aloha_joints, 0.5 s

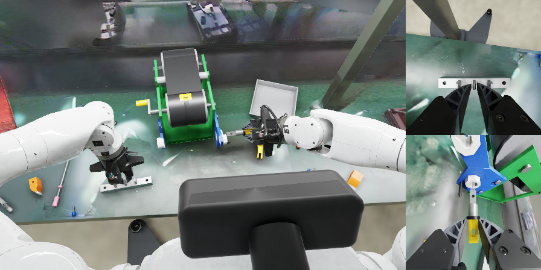R joints -31 -35 -9 -90 9 3 14, 473 -125 85, 44 55 -71, 82 8 57, 16. L joints 16 -36 21 -89 29 -40 -53, 342 273 46, -16 -2 -99, -14 99 0, 21. Camera 11 48 872, 50 -3 -87, -5 -100 0
[0.276, -0.630, 0.364, -1.548, 0.498, -0.698, -0.921, 0.24, -0.533, -0.614, -0.152, -1.578, 0.161, 0.046, 0.251, 0.18]

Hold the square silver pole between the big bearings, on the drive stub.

[0.299, -0.645, 0.368, -1.525, 0.519, -0.691, -0.894, 0.23, -0.533, -0.614, -0.152, -1.578, 0.161, 0.046, 0.251, 0.00]
